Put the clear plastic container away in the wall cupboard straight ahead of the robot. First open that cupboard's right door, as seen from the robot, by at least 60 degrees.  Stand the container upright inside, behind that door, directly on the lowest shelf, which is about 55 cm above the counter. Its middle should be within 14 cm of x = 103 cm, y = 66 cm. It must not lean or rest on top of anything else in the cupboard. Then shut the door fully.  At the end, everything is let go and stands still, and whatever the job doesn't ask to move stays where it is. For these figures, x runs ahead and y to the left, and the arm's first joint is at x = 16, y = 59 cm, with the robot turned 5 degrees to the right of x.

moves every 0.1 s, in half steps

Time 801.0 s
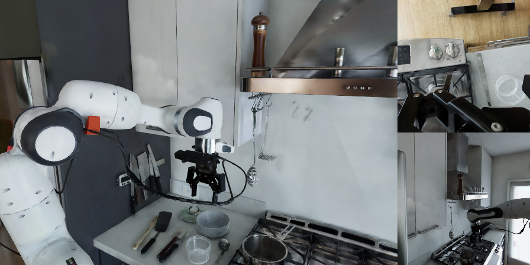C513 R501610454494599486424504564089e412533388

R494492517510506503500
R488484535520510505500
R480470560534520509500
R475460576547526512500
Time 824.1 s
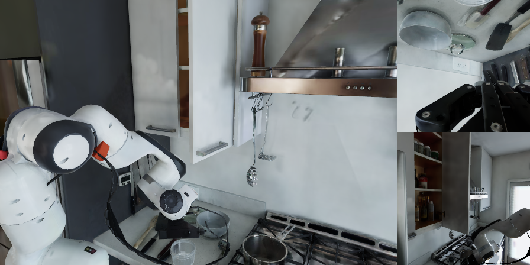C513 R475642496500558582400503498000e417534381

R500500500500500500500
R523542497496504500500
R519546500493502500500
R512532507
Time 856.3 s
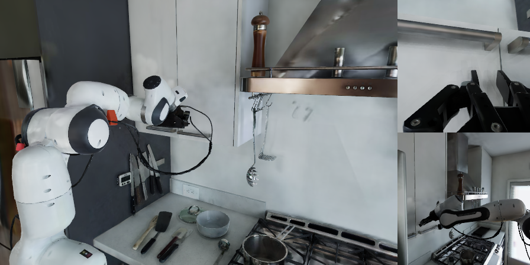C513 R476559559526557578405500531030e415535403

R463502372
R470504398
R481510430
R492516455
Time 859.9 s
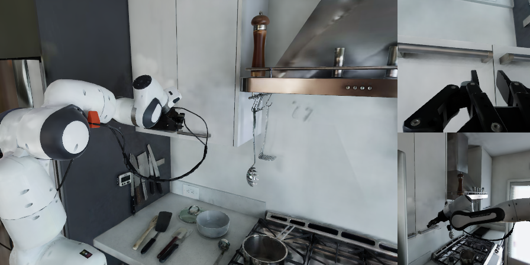C513 R472559545527557577406500533031e410533389

hold
hold
hold
hold
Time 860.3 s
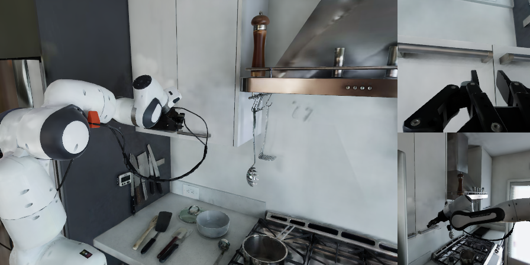C513 R472559545527557577406500533030e410533389

done
